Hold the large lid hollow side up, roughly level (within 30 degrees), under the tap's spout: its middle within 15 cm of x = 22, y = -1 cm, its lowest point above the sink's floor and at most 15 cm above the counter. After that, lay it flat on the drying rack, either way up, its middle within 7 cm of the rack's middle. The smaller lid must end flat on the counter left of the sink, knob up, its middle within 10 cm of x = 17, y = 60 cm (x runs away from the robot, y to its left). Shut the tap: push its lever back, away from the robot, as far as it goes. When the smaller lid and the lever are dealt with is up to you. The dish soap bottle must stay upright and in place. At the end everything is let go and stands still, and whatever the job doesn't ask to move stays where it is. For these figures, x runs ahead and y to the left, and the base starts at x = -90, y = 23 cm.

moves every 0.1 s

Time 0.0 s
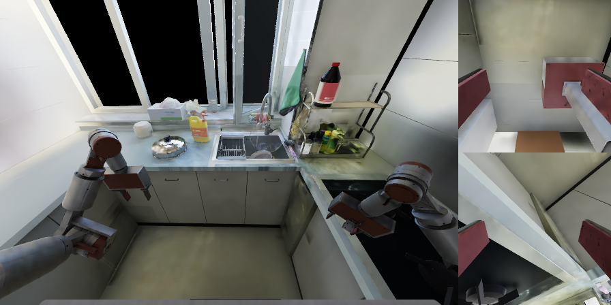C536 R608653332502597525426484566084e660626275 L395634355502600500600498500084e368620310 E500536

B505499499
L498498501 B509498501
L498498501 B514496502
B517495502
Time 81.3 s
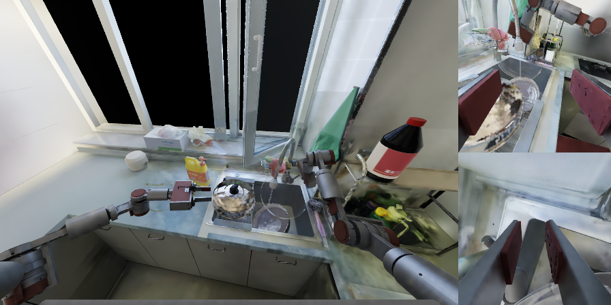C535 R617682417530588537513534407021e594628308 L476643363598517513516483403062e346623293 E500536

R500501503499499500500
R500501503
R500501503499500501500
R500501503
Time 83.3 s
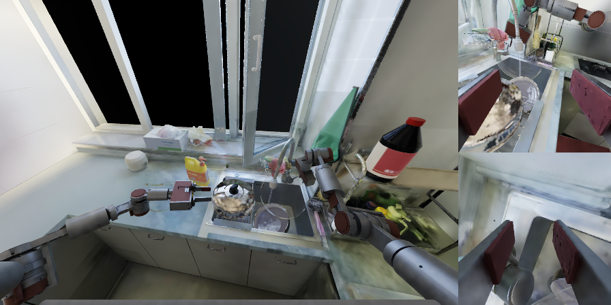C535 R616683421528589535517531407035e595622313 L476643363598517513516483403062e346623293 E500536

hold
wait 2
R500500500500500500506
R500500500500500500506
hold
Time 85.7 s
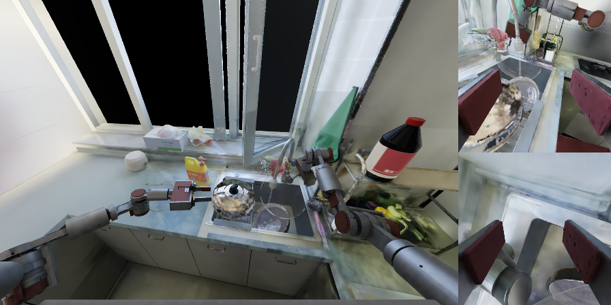C535 R617683420528590534518530406054e596622313 L476643363598517513516483403062e346623293 E500536

Re495500499
Re495501499
hold
hold
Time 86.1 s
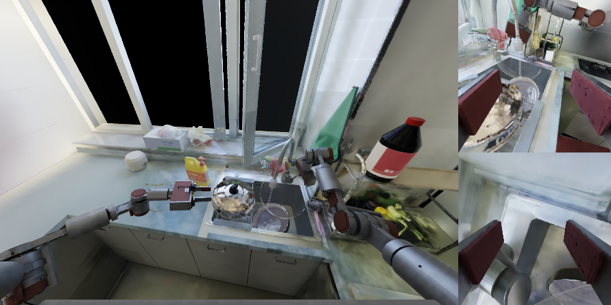C535 R617683420528590534517530406056e595622313 L476643363598517513516483403062e346623293 E500536

hold
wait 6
R499499500501500500460
R499499499501500500460
R499498497501501500463
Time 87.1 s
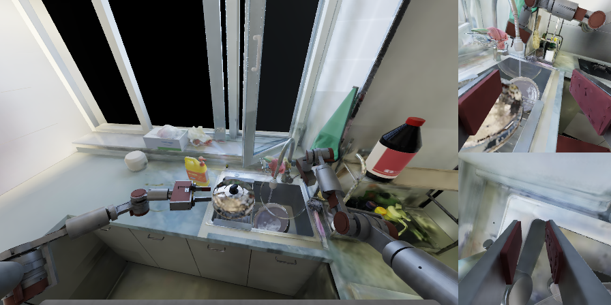C535 R617683420528589535517532407012e594623312 L476643363598517513516483403062e346623293 E500536

R499497495501502500479
R499495492502502499500
R499492490502502499500
R499494491
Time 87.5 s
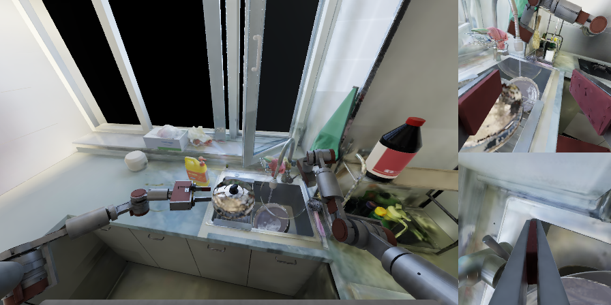C535 R617680417530588536514534407000e593627308 L476643363598517513516483403062e346623293 E500536

R499494491502501500500
R499492490502502499500
R498492489502501499500
R499492490
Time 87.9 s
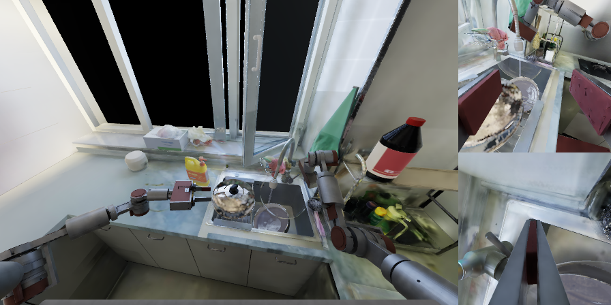C535 R617677413531587539512537408000e591632304 L476643363598517513516483403062e346623293 E500536

R499493490501501499500
R498491490502501498500
R498491490
R498492490502500499500
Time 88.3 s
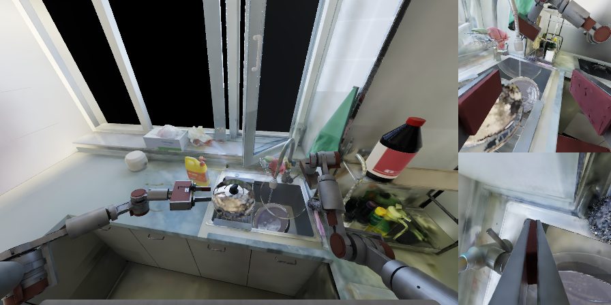C535 R616673409533586540512538408000e590635301 L476643363598517513516483403062e346623293 E500536

R498492491
R498492491502500499500
R498491491
R497491490502501499500
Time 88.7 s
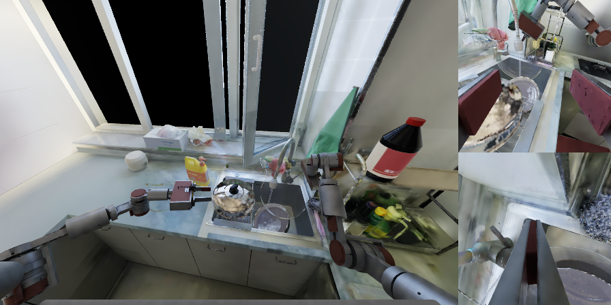C535 R616669404535583543513541410000e588638297 L476643363598517513516483403062e346623293 E500536

R497491490
R497491490501500499500
R497492492502500499500
R497493492
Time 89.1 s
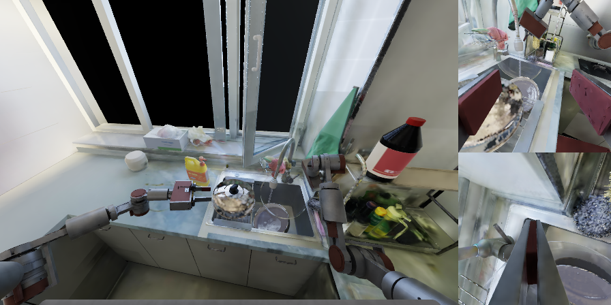C535 R614665401536582545512543411000e587641294 L476643363598517513516483403062e346623293 E500536

R496492491501500499500
R495491491502501498500
R496491490
R496492490501500499500
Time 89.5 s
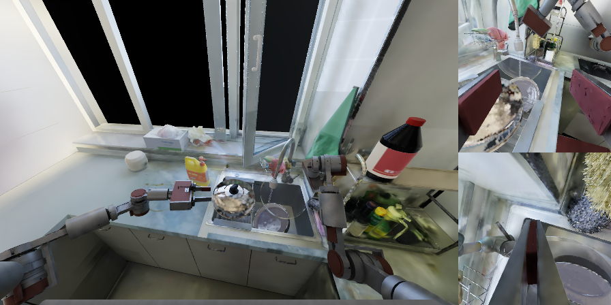C535 R613662397538580546512545411000e585642292 L476643363598517513516483403062e346623293 E500536

R496491491502500499500
R496494493
R496495493
R494493491501500499500
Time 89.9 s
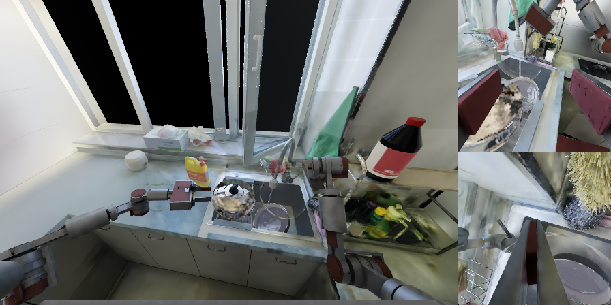C535 R611658393539579548513546412000e584644289 L476643363598517513516483403062e346623293 E500536

R493493490502501498500
R494493490
R494493490e503504496
R493493490501500499500e504504495
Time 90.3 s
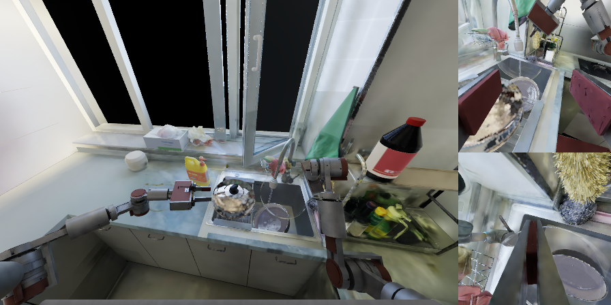C535 R607655389540578549513548413000e583645287 L476643363598517513516483403062e346623293 E500536

R494493490
R494494490501500499500
R493495490501501499500
R492495490501501499500
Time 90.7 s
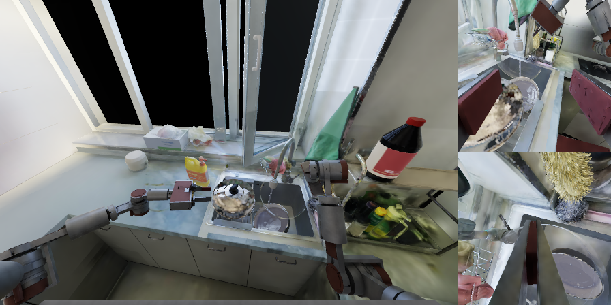C535 R606653385542576549513548414000e582647285 L476643363598517513516483403062e346623293 E500536

R491495490
R492495490501500499500e503503496
R492495490e505504496
R492495490501500499500
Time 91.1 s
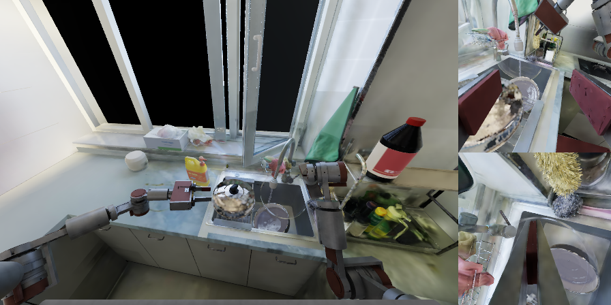C535 R601651380543575550514550414000e582648283 L476643363598517513516483403062e346623293 E500536

R494496492
R494497492500500499500
R492496491500499498500
R491496490e505503496
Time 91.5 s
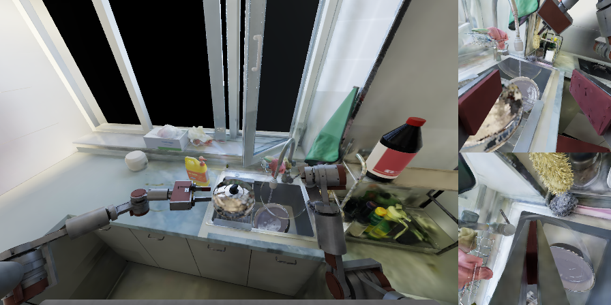C535 R598649376544574551515550415000e581649281 L476643363598517513516483403062e346623293 E500536

R491497490501499499500e506503497
R492496490501498498500
R491497490
R495498495
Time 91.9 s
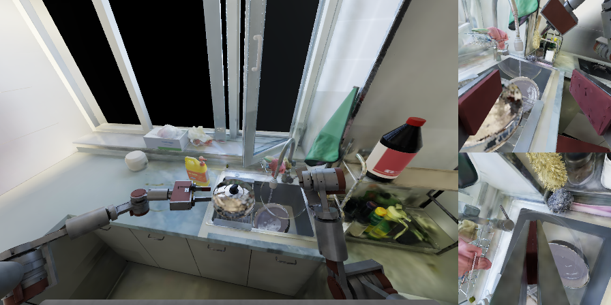C535 R595648372545573552517550415000e582650279 L476643363598517513516483403062e346623293 E500536

R494500495499497499516
R490501492499494497516e508504496
R489501491499494497507e510505495
R490501491499494498500
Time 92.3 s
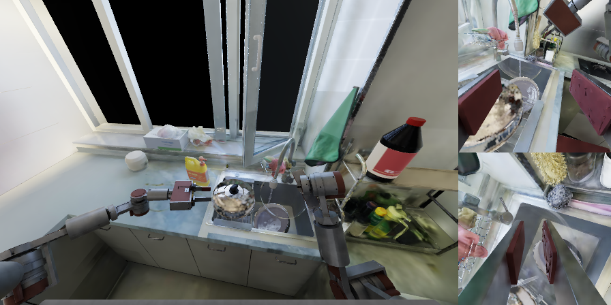C535 R590648369543572555525548416016e583652277 L476643363598517513516483403062e346623293 E500536

R494501495500496499500
R493502496499494498500
R490504494498491497500
R489505493498491497500
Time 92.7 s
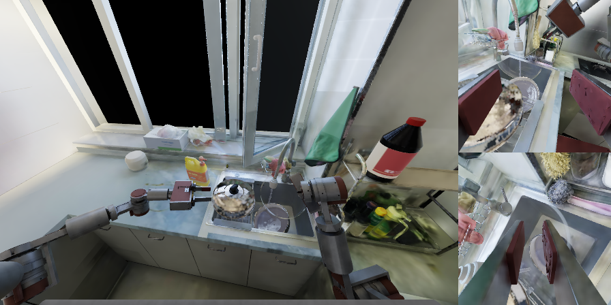C535 R587650366539572557536546418016e585653274 L476643363598517513516483403062e346623293 E500536

R491504494498492497500
R491504495498492497500
R490504494498491497500
R489504493498491497500
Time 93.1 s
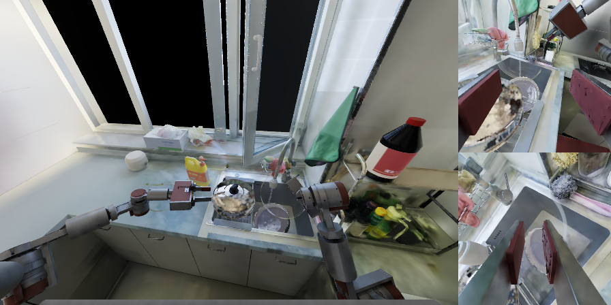C535 R583651364535572560547542422016e586655271 L476643363598517513516483403062e346623293 E500536

R491504494498492498500
R491504495498492498500
R489505494498491497500
R489505493498490496500
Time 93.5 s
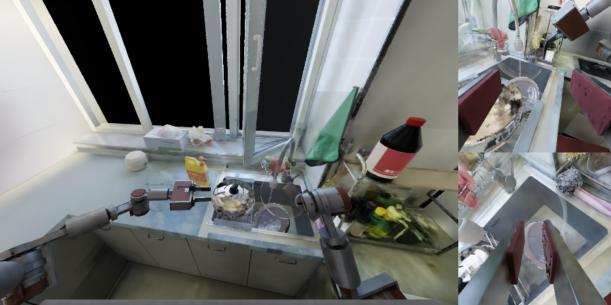C535 R578653361529573562560536429016e589656269 L476643363598517513516483403062e346623293 E500536

R491504494498492497500
R491504494498493498500
R490504494498491497500
R489505493498490497500
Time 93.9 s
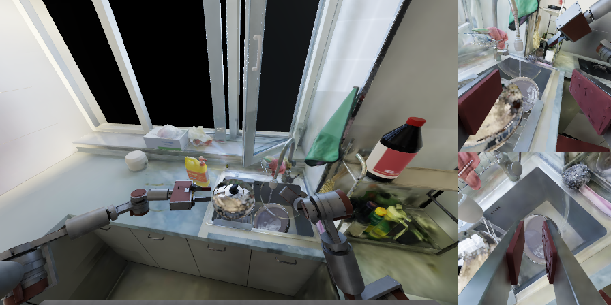C535 R573655359524574563570532436016e591657267 L476643363598517513516483403062e346623293 E500536

R491504494498492498500
R491505496499493498500
R489506497499492497500
R488507497498492497500
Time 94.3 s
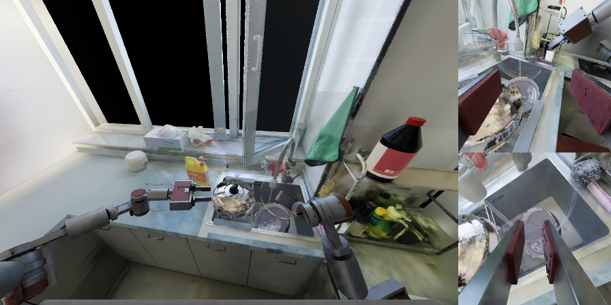C535 R569657357519574564579528445016e593658265 L476643363598517513516483403062e346623293 E500536

R488507497498492498500
R492505498499495499500
R493505500500496499500
R490507501499494498500
